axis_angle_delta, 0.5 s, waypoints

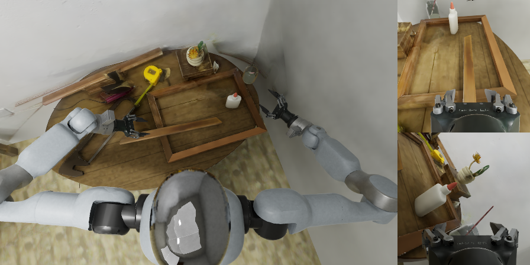R 523 -327 158, 75 61 -24, 49 -27 83, 88. L 364 221 160, 18 -67 -72, -97 -26 0, 61. Camera 17 -10 1224, 29 0 -96, 1 -100 1

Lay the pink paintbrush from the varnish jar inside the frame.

right position: 4.9 0.7 0.6; rotation: 0.94 0.18 -0.28 31.3; gripper: 8.9
left position: 0.0 0.0 0.0; rotation: 0.49 0.77 -0.42 0.1; gripper: 6.2
